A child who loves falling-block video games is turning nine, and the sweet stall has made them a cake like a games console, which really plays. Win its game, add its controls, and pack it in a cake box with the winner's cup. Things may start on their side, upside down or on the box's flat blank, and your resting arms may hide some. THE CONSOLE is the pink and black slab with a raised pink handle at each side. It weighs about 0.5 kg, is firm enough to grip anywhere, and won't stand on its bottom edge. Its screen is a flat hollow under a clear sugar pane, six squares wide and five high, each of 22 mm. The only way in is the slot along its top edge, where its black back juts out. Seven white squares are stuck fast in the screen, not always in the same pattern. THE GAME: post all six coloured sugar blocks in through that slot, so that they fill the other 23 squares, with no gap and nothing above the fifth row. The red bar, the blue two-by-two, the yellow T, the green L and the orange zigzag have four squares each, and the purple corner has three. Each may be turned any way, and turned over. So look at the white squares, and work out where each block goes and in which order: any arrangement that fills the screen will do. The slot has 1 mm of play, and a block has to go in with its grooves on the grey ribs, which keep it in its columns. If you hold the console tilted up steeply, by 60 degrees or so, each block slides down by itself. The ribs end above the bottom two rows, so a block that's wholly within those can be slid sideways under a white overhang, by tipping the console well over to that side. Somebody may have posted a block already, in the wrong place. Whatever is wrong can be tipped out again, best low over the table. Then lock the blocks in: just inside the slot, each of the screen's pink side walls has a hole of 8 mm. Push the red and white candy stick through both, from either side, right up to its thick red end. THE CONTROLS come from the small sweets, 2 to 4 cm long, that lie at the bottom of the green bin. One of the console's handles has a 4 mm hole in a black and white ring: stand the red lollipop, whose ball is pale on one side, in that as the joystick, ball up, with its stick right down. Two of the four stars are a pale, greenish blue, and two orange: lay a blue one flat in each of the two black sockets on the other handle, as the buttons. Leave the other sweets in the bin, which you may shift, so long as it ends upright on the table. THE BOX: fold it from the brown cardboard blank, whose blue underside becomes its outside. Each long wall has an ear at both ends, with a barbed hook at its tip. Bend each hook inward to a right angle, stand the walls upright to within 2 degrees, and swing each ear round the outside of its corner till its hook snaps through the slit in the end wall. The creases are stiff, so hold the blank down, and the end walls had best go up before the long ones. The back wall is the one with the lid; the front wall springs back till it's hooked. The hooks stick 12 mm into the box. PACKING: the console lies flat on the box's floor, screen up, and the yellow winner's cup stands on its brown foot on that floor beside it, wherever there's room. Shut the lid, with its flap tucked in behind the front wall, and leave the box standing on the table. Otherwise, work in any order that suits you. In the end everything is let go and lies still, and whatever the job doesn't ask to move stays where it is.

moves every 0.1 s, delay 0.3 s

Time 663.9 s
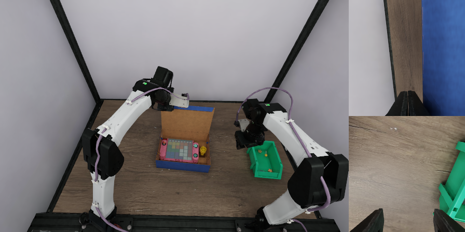C547 R578664353499600507598500518042 L498637396534575557491563423000

L492528448479496508500
L492534443478497509500
L492539441477497510500
L492538447478497509500
L492543446478498509500
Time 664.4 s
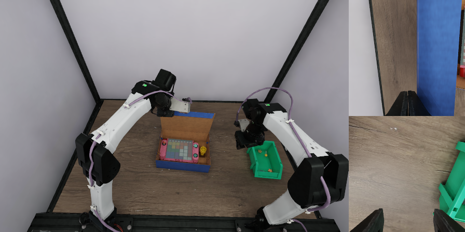C547 R578664353499600507598500518042 L498637385529580552492556418000

L491547446479497509500
L490543452482497508500
L491541454483497508500
L492540457485497507500
L492536463487497506500
